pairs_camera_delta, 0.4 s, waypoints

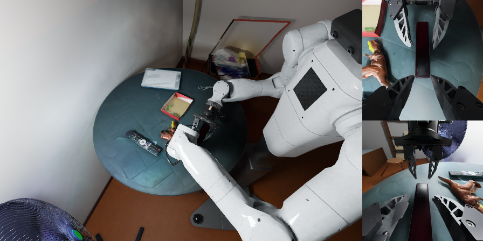R 95 78 796, -44 90 -2, -86 -42 29, 56. L 51 138 750, 19 26 95, 86 42 -29, 37. Camera 753, 0 -57 -82

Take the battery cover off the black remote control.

R: position x=-2 y=+6 z=+1 rotation rx=+0.0 ry=-0.3 rz=-0.4 grip=-42 | L: position x=+0 y=+3 z=+4 rotation rx=+0.0 ry=-0.3 rz=-0.3 grip=-1
